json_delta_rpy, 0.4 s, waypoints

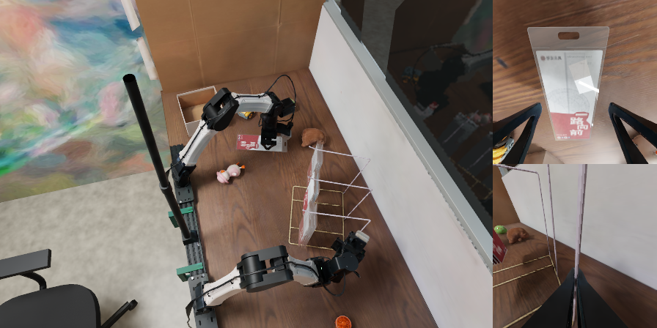R 568 -175 148, 78 61 -16, 62 -79 -1, 3. L 408 363 38, -2 0 -100, -32 -95 1, 91. Camera 101 -458 1240, 13 51 -85, 97 -24 0

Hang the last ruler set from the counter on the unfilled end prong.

{"right": {"grip": 0.00}, "left": {"position": {"x": -5.1, "y": 7.9, "z": -18.4}, "rotation": {"roll": 0.0, "pitch": 0.0, "yaw": 0.5}}}
